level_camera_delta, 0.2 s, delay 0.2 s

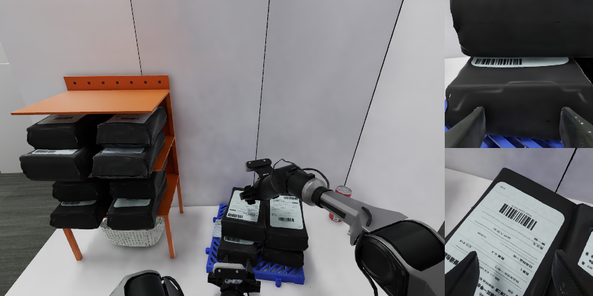R 101 468 587, -22 74 64, 94 0 33, 55. L 38 620 458, 18 17 97, 98 2 -19, 58. Camera 683, 0 45 89, 100 1 0

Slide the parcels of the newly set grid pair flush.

R480516517500496499499 L502505516502501500501
